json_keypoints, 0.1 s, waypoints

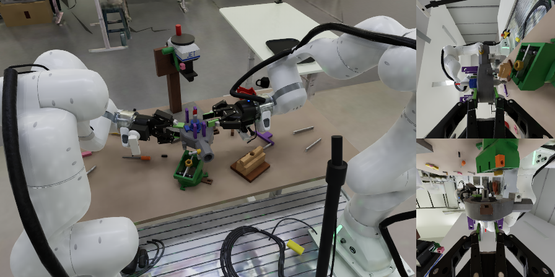R 364 9 216, -9 100 -2, -99 -9 -4, 36. L 388 97 169, -48 -88 -1, 0 1 -100, 41. Camera -397 231 834, 72 -21 -66, -28 -96 0
{"right": {"points": [374.9, -110.2, 218.6, 391.9, 11.9, 216.8, 335.7, 6.6, 214.7]}, "left": {"points": [445.2, 202.4, 170.2, 388.0, 97.2, 138.9, 388.3, 96.6, 200.1]}}

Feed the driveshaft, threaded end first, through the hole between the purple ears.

{"right": {"points": [372.1, -130.1, 241.4, 372.4, -6.9, 234.9, 317.9, -20.4, 225.4]}, "left": {"points": [445.4, 202.6, 170.0, 388.1, 97.2, 159.0, 388.2, 97.1, 180.3]}}
